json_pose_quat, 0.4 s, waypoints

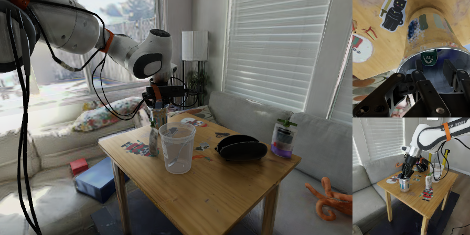R 656 209 106, 21 36 -91, -86 51 0, 35. Camera 132 -453 413, 64 67 -39, 72 -70 -2
{"arm": {"position": [0.656, 0.209, 0.106], "rotation": [0.187, -0.482, 0.849, 0.108], "gripper": 0.035}}

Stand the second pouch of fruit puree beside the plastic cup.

{"arm": {"position": [0.657, 0.179, 0.163], "rotation": [0.192, -0.459, 0.861, 0.105], "gripper": 0.032}}
